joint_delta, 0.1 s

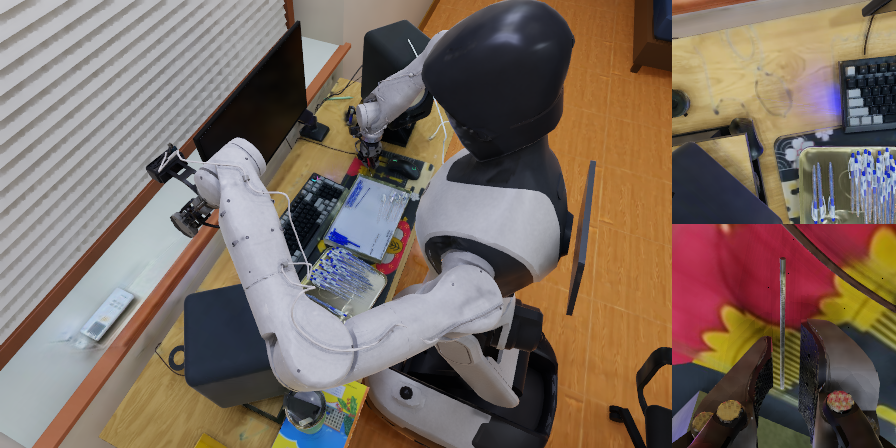R joints 30 -48 -74 -84 93 33 18, 398 -397 12, 0 -1 -100, -76 -65 0, 12. L joints -31 -40 -1 -89 -5 31 -74, 559 243 439, 57 -8 -82, -14 -99 0, 120. Camera 78 581 1132, 24 -50 -83, -91 -42 -1

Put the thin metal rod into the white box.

R495499503504501499499501
